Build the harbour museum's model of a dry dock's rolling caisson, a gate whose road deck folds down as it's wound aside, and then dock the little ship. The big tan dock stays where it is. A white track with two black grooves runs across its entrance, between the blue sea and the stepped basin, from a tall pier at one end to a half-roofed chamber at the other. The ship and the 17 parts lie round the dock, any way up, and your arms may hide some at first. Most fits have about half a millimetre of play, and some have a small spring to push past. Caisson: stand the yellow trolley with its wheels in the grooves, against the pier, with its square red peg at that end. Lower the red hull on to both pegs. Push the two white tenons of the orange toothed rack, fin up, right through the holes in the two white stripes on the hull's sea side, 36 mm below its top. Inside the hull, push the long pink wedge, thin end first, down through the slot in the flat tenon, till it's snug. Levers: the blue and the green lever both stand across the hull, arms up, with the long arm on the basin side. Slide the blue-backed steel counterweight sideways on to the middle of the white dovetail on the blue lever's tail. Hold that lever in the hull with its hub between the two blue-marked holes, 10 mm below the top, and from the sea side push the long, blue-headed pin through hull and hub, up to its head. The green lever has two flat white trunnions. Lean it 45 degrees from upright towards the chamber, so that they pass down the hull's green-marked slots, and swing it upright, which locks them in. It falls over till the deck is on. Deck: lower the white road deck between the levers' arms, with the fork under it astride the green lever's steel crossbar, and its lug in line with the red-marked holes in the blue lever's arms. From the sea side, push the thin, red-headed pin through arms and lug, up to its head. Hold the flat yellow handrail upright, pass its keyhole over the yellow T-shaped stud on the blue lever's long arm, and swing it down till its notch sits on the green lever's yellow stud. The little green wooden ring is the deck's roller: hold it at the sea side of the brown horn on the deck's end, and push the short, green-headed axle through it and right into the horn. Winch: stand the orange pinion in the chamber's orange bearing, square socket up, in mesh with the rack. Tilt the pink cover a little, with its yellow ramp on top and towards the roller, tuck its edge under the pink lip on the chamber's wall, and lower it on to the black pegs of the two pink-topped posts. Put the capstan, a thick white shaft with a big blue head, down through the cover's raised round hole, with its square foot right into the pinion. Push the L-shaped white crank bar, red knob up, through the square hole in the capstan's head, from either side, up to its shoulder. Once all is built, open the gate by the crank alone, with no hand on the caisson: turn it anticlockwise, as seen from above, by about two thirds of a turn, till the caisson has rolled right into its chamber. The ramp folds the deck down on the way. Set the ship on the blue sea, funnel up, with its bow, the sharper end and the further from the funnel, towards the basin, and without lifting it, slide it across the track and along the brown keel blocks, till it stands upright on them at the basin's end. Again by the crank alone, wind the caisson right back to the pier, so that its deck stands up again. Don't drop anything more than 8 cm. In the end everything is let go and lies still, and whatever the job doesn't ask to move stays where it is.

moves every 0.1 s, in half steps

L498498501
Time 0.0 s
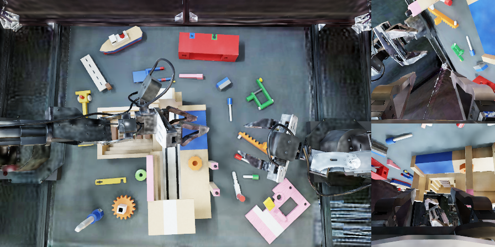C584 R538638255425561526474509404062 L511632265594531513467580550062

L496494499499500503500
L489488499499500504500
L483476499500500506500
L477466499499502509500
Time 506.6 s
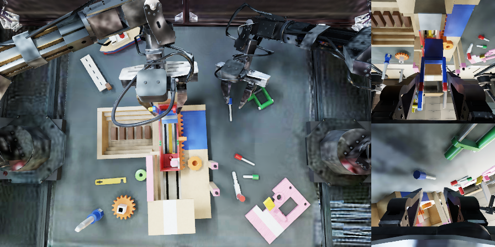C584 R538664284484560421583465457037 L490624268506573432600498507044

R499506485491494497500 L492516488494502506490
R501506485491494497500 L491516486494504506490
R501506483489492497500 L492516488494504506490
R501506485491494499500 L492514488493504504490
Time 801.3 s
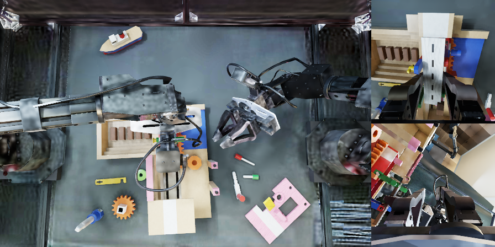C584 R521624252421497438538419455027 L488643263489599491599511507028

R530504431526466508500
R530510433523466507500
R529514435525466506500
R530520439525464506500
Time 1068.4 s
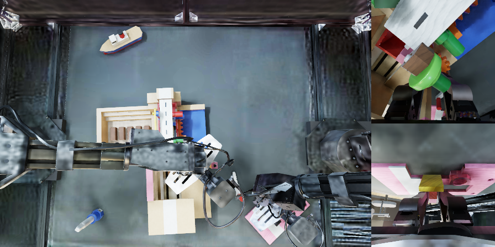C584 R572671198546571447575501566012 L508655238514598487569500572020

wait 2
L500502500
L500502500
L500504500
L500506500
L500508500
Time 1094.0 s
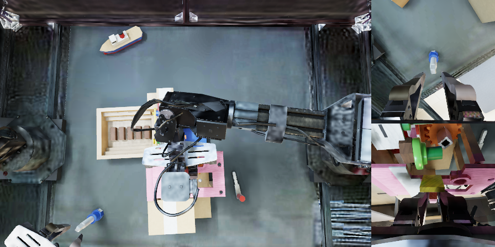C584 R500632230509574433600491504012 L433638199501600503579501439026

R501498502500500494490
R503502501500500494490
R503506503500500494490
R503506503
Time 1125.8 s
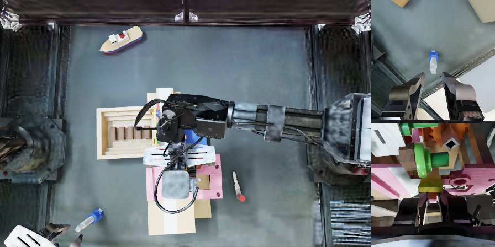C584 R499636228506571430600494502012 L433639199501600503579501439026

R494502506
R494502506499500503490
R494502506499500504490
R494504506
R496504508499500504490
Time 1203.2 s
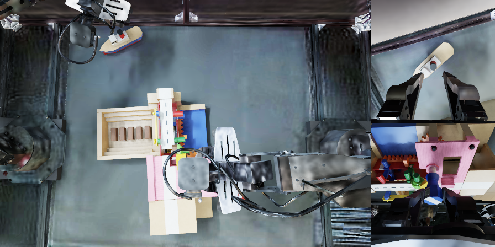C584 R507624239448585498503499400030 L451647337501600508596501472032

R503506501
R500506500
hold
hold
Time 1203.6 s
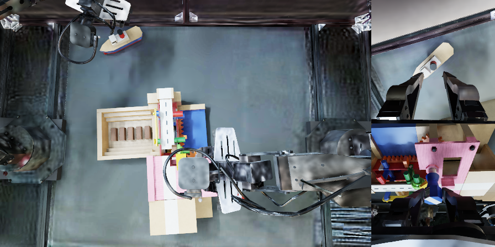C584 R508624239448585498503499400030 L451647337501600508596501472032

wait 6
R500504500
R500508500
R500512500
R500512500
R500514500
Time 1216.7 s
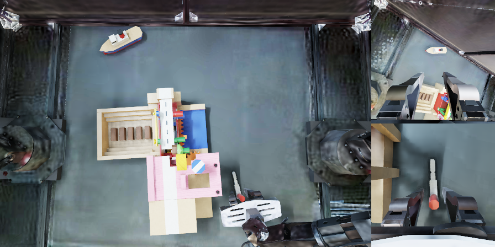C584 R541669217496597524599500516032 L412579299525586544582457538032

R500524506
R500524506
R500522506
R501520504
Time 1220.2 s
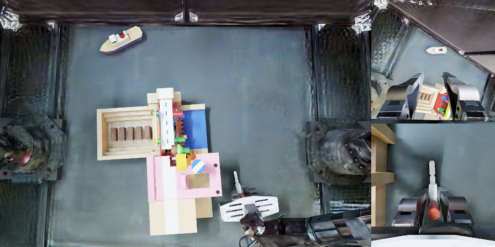C584 R541672218497597525599499515014 L412579299525586544582457538032

R497440497
R492448488497504505490
R487456481497510509490
R489464472495518516490
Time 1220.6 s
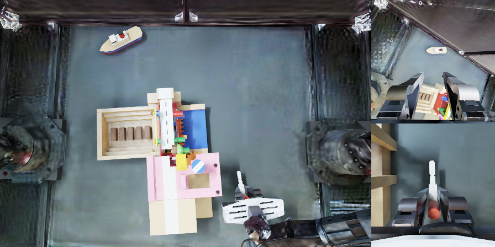C584 R542665219497596526600500510014 L412579299525586544582457538032

R491464461493522523490
R495462460491526530490
R498460463489528531490
R506462475489530529490
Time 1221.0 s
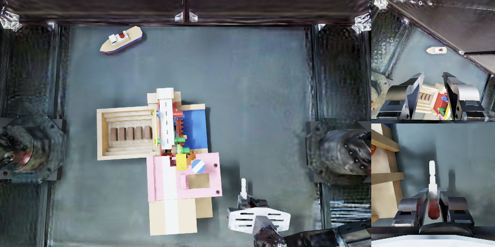C584 R542660214486596524598517490014 L412579299525586544582457538032

R507462483488530527490
R506464492489532523490
R506468498487534519490
R505472503487536517490
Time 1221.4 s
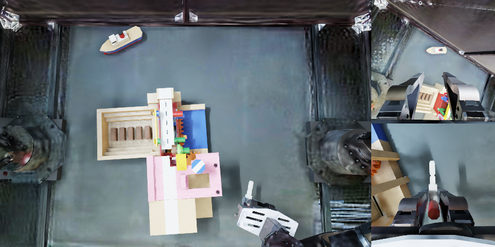C584 R544655214479595522590528467014 L412579299525586544582457538032

R505474509489536516490
R504478511488538515490
R503480514487538513490
R501482516489540510490
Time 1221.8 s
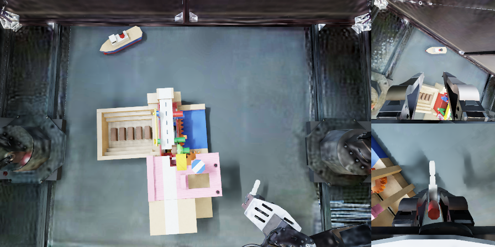C584 R545652216477595521577531444014 L412579299525586544582457538032

R500484519489542510490
R501488521490542508490
R498490520489542506490
R499492522489542506490
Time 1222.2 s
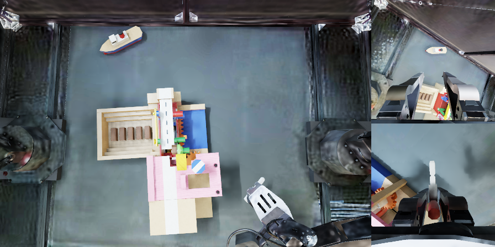C584 R545651219478595522561531427014 L412579299525586544582457538032

R499492522489542506490
R498494520489542504490
R498492518489542504490
R498492520491544505490
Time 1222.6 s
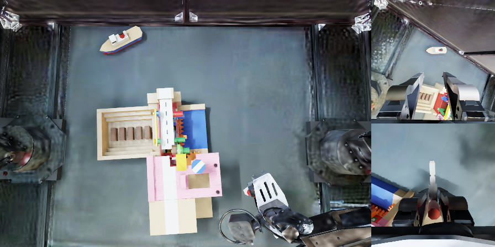C584 R546651224483596521534526410014 L412579299525586544582457538032

R498492520491544505490
R498492520491542505490
R498492520491542505490
R498492520491542505490
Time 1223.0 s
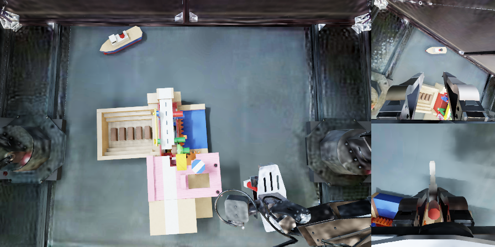C584 R546651227486597521511523403014 L412579299525586544582457538032

R498492518491542505490
R498494518493542504490
R498492520493542504490
R497494511495526504490
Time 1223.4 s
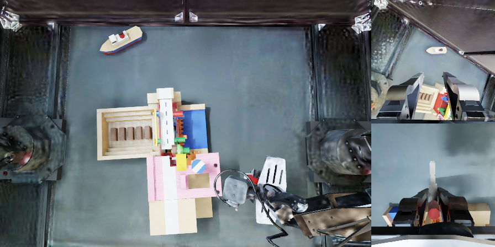C584 R546651231490597521482519403014 L412579299525586544582457538032

R497492511495526504490
R497494511495528504490
R497494511495526504490
R497494511495528504490
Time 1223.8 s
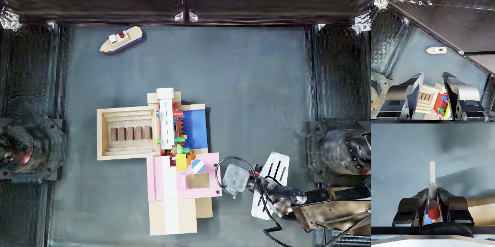C584 R547650233491598520468516407014 L412579299525586544582457538032

R498494513495532504490
R498492513497528503490
R496492508499514503490
R496494499
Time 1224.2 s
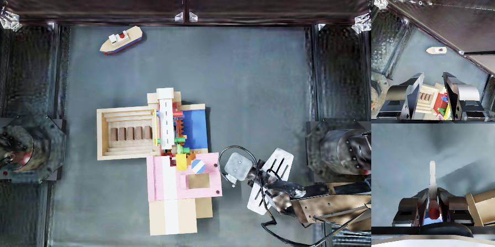C584 R547650235493598519454514412014 L412579299525586544582457538032

R496496499
R496494499
R495494497
R493494498
R495496497
R495496497
R496496499
R495494497
R495494497
R496496499
R496496499
R497494505497516503490
R497492511495532504490
R496492518493542504490
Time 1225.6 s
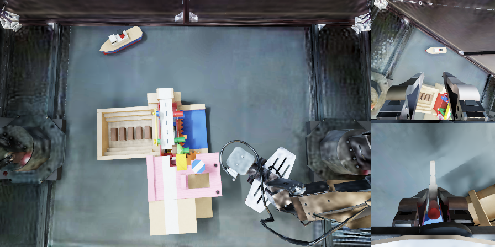C584 R547650236495598518443512419014 L412579299525586544582457538032

R496492520494542506490
R491488522496542506490
R489486523496542506490
R483484525494542508490
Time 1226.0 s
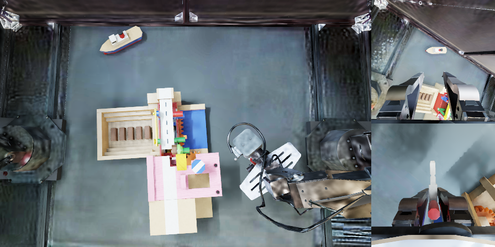C584 R548650240498599517423509437013 L412579299525586544582457538032

R475480525495544510490
R470476525495542510490
R469476527495542510490
R472478529495542510490
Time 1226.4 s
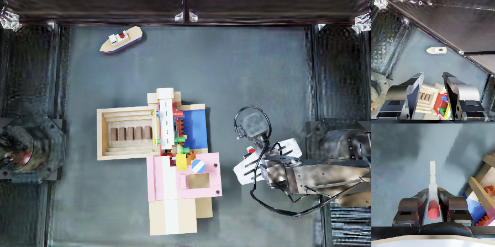C584 R545648245498599515408504461013 L412579299525586544582457538032

R472478530495544510490
R472478530497542509490
R472478530497542509490
R473480532496542508490
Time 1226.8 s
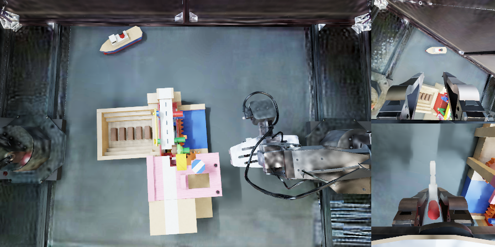C584 R543646250498599513401500484013 L412579299525586544582457538032

R475480534496542508490
R474480536496542508490
R474478536495542510490
R477480537497542509490
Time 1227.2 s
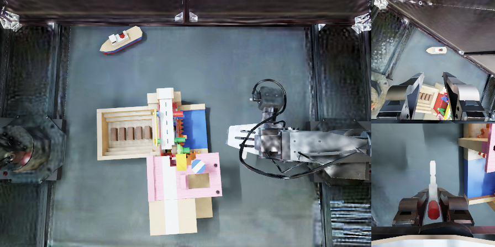C584 R541644256498599511401496511013 L412579299525586544582457538032

R479478537496544508490
R480478534496542508490
R479478532494542508490
R480476530494542508490
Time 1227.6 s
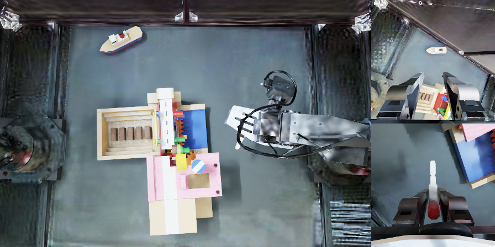C584 R540641262497600509408493538013 L412579299525586544582457538032

R481476525492542509490
R480472523492540509490
R481472519491540510490
R482470516491542510490
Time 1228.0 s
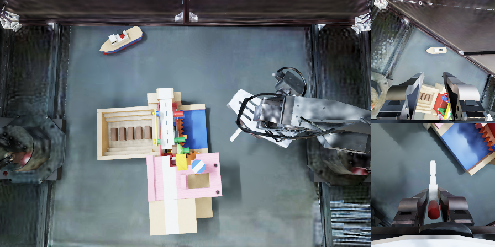C584 R538638265495600505424493565013 L412579299525586544582457538032

R482468515491542510490
R471460501485536513490
R459452491482530515490
R447448474480512515490
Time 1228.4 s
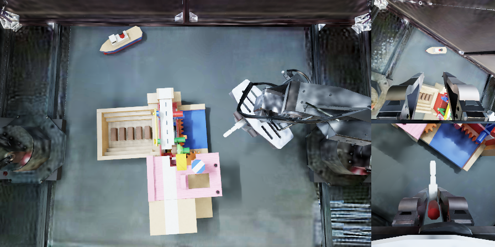C584 R535633265490599497440496580013 L412579299525586544582457538032

R444454464484498514490
R451464466487492511490
R457472466491486510490
R464476468492484509490
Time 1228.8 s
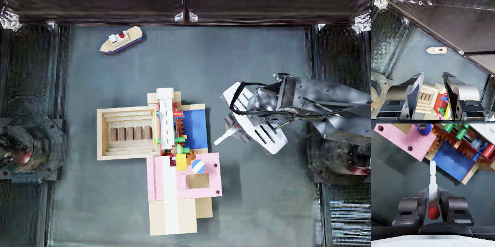C584 R528629260485598488438500579013 L412579299525586544582457538032

R467478471494486508490
R472480480496488506490
R475482483497490505490
R478482484497490505490
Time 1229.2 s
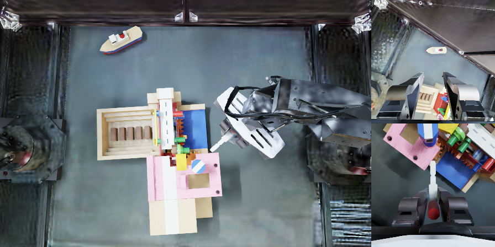C584 R526627257484598485435501576013 L412579299525586544582457538032

R479484482497490505490
R477484482498490507490
R478484484498490507490
R478484484497492505490
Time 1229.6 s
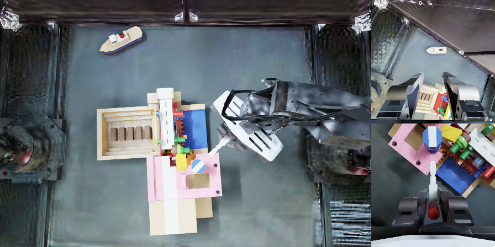C584 R524626255483597482432502573013 L412579299525586544582457538032

R484484489497494505490
R487486492499494504490
R487488494
R488488496
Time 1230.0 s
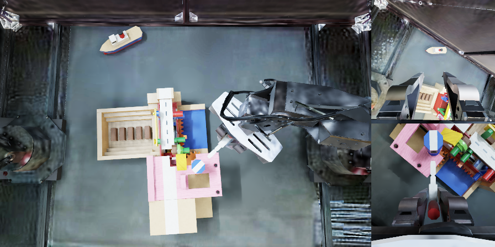C584 R524626254483597481431502572013 L412579299525586544582457538032

R488488496
R486488496
R488488496
R488488496
R488488496
R488488496
R488488496
R488488496
R488488496
R491492497
R493494498
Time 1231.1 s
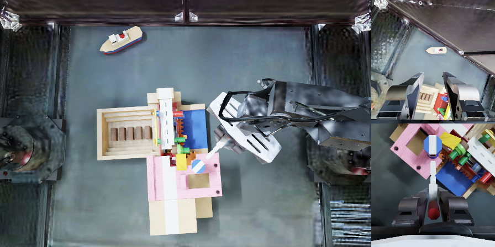C584 R522625254482597481430501572014 L412579299525586544582457538032

hold
hold
hold
R497504497501500497490
R497510497503502497490
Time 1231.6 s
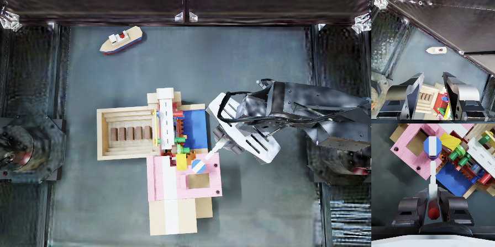C584 R522625253483597481430501571014 L412579299525586544582457538032

R494512496
R495510497503502497490
R496510499503502495490
R497510499
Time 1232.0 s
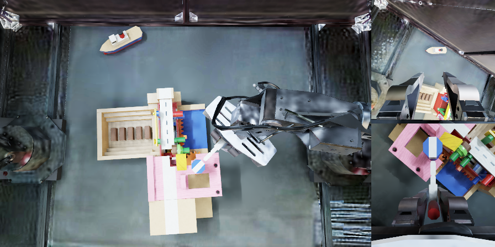C584 R521627252485597483430502571014 L412579299525586544582457538032

R497506499503502497490
hold
hold
hold
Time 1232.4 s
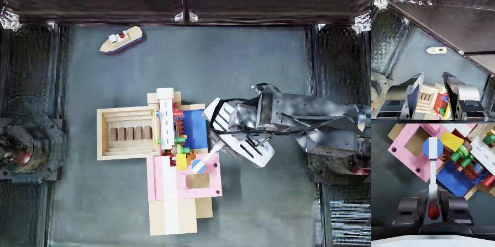C584 R521628252486598484430501571014 L412579299525586544582457538032

hold
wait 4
R500500500
R499500496
R497500497
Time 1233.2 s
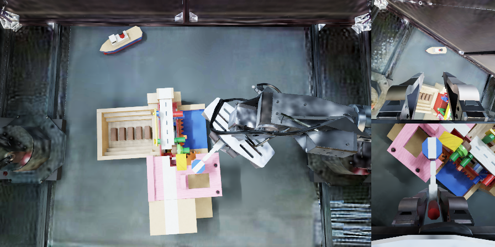C584 R521628252486598484431501572014 L412579299525586544582457538032

R497502497
R497502497
R499500496
R499498496
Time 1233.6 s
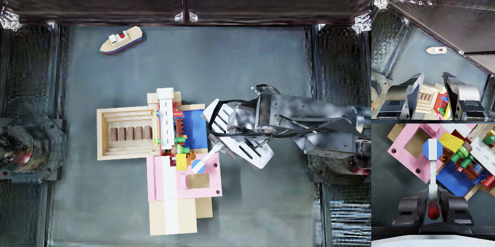C584 R520628251486598484431502572014 L412579299525586544582457538032

R497496497
R495498497
R495500497
R497502497
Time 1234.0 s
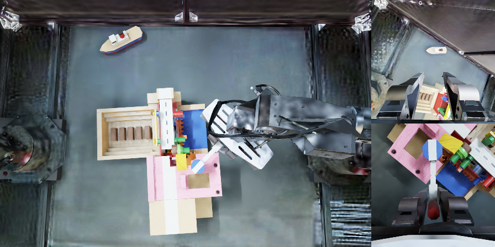C584 R520627252486598485431501572013 L412579299525586544582457538032

R497502497
R497502497
hold
hold
R499502496
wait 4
R499500496
R497502497
R496502495
R494502496
R496504493
R497502491
R495500491
R493502492
R495502491
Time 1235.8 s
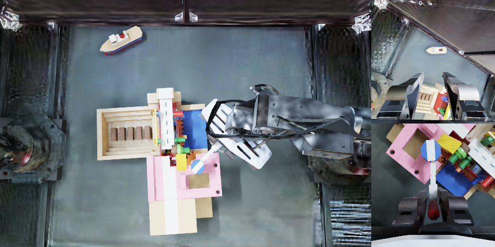C584 R520628252486598485431501572013 L412579299525586544582457538032

R495500491
R495500491
R497500491
R497500491
R497500491
R497500491
R497500491
R497500491
R495500491
R495500491
R495500491
R497500491
R497500491
R497500491
R494500496499500503490
R493502498499500504490
R492502501
R490500501498500507490
R490502501
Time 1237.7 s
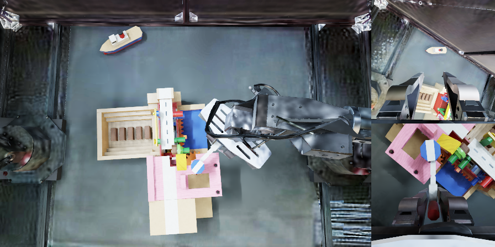C584 R519628252486598486430500572013 L412579299525586544582457538032

R492502501
R497502497498502501490
R505502496
R508502493
